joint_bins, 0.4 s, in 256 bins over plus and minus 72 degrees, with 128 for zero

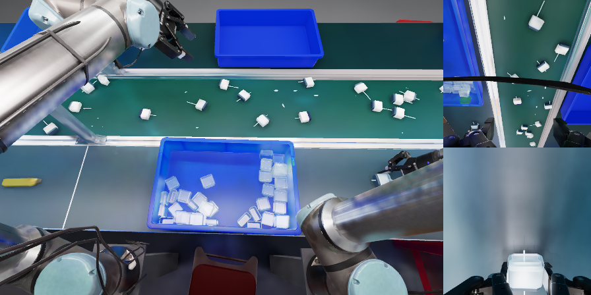R joints 25 -80 127 -114 -82 -156, 297 -547 24, -5 41 -91, -100 -2 4, 44. L joints 70 -80 93 -119 -127 65, 568 91 329, 1 -64 -77, 100 1 1, 75. Camera 74 -7 765, 41 2 -91, 2 -100 -1

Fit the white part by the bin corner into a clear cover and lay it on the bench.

127 128 129 128 128 127 9 128 128 128 128 128 128 221
